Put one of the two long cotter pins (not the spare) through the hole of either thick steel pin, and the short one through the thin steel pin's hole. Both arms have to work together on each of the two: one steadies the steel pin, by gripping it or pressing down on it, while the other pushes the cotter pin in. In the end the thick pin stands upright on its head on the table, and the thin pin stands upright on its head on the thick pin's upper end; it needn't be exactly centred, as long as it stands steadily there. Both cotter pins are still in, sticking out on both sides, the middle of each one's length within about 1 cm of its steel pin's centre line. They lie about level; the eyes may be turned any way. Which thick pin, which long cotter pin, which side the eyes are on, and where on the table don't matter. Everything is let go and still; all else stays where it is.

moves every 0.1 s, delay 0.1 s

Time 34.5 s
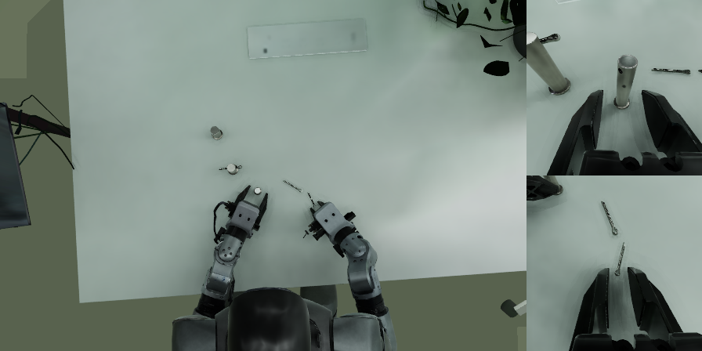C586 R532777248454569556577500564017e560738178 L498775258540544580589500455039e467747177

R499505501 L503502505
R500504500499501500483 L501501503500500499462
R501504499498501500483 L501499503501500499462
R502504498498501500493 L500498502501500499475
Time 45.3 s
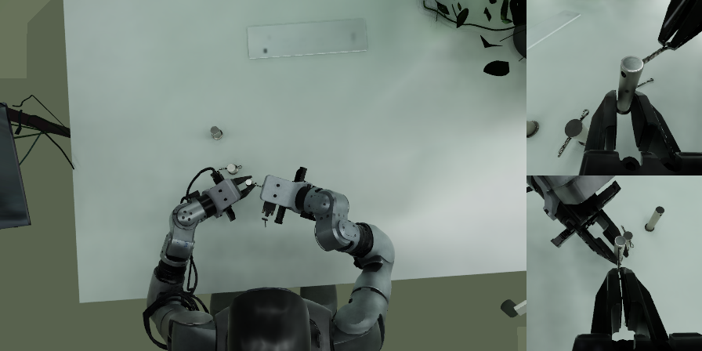C586 R500743258433571520529501596002e557729226 L495757262579543544549499413013e448743198

hold
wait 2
R498500501
R496500502
R495500502
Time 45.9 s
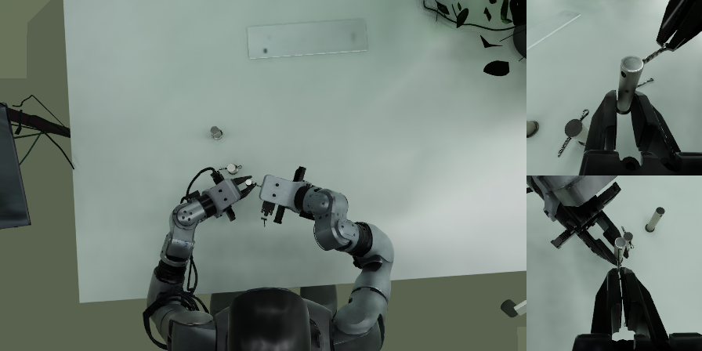C586 R500743258433571520529501596002e556729226 L495757262579543544549499413013e448743198

R496500502
R496500501
R497500501
R496500501
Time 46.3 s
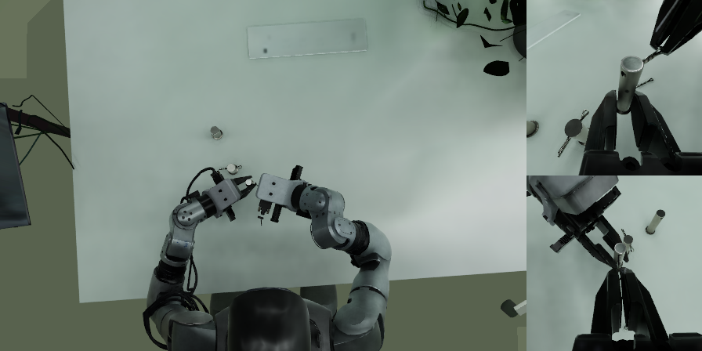C586 R498743259433571520529501596002e555729227 L495757262579543544549499413013e448743198

R496500502
R496500501
R498500501
R498500501
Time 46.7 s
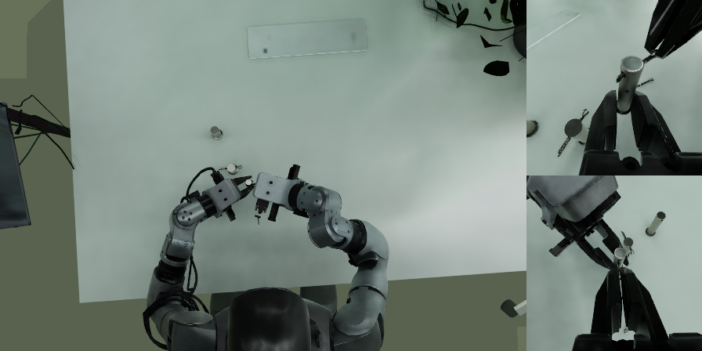C586 R497743259433571519529501596002e554729228 L495757262579543544549499413013e448743198

R497500501
R496500501
R496500501
R496500501
